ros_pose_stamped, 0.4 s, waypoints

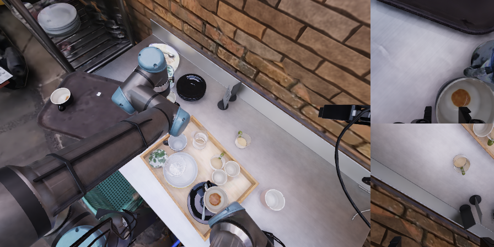R 379 -323 423, 49 -1 -87, 0 100 -1, 87. L 547 145 94, 15 2 -99, 98 15 15, 34. Camera 165 3 766, 39 5 -92, 13 -99 0
right_pose: {position: {x: 0.3790, y: -0.3230, z: 0.4226}, orientation: {x: 0.002, y: 0.968, z: -0.003, w: 0.251}}
right_gripper: {position: 0.0874}
left_pose: {position: {x: 0.5469, y: 0.1452, z: 0.0942}, orientation: {x: 0.651, y: 0.755, z: 0.056, w: 0.050}}
left_gripper: {position: 0.0337}

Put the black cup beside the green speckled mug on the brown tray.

left_pose: {position: {x: 0.5447, y: 0.1394, z: 0.0890}, orientation: {x: 0.662, y: 0.746, z: 0.055, w: 0.051}}
